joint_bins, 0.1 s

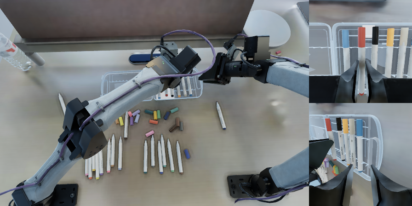R joints 3 109 65 -11 -39 25, 400 -220 54, 40 65 -65, 1 -71 -70, 30. L joints -52 151 142 -55 -29 -47, 405 -64 39, 61 0 -79, 2 -100 2, 11. Camera 80 4 646, 35 -3 -94, -5 -100 1

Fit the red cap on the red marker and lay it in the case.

128 128 128 128 128 128 88 128 129 128 128 128 128 0
